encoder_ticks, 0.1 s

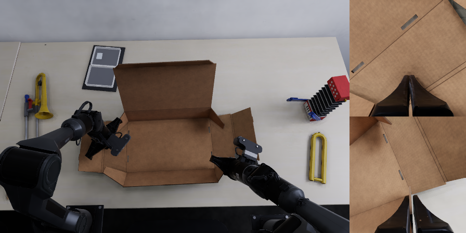R joints 40 75 -24 -7 20 65, 196 -152 82, 35 23 -91, -26 -90 -33, 3. L joints -8 104 -45 -6 39 119, 261 251 24, -3 -5 -100, -85 53 0, 0. Camera 9 -2 911, 39 3 -92, 5 -100 -1
2498,2902,1771,1969,2280,2791,3,1958,3227,1532,1978,2495,3405,0

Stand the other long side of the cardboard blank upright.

2397,2992,1655,2181,2422,2539,0,1958,3227,1532,1978,2495,3405,0
